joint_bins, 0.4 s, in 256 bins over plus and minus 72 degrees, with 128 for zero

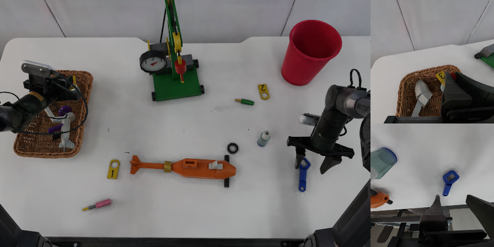R joints -13 116 -61 -2 65 1, 230 -362 59, -45 11 -89, -24 -97 0, 62. L joints 16 121 -56 49 -38 -25, 495 340 115, 83 -23 -50, -27 -96 1, 15. Camera -8 -24 853, 43 1 -90, -1 -100 -2

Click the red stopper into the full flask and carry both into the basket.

129 134 131 127 119 129 92 129 125 130 130 128 127 159
